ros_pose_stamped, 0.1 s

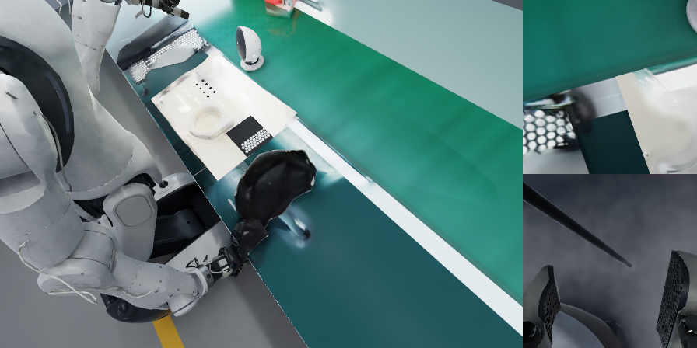R 81 -374 -226, 82 3 -58, -15 -95 -27, 59. L 458 338 194, 79 -22 -58, -27 -96 1, 121. Camera 187 -578 625, 14 43 -89, 78 -60 -16
right_pose: {position: {x: 0.0813, y: -0.3744, z: -0.2260}, orientation: {x: -0.878, y: 0.131, z: -0.453, w: 0.085}}
right_gripper: {position: 0.0592}
left_pose: {position: {x: 0.4583, y: 0.3381, z: 0.1939}, orientation: {x: 0.879, y: -0.119, z: 0.456, w: 0.065}}
left_gripper: {position: 0.1206}

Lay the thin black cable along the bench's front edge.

right_pose: {position: {x: 0.0910, y: -0.3745, z: -0.2283}, orientation: {x: -0.877, y: 0.141, z: -0.450, w: 0.088}}
right_gripper: {position: 0.0521}
